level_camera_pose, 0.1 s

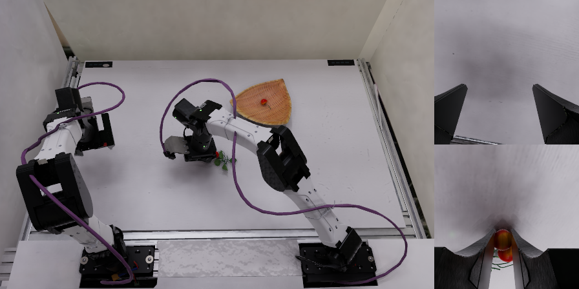R -42 948 508, -20 98 -5, -25 0 97, 20. L -383 871 504, -13 91 40, 96 2 27, 87. Camera 963, 0 86 51, 100 1 0
R490737377480598495475500597020 L404718376487591540596502527087

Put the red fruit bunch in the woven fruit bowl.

R490736377481598494477501597009
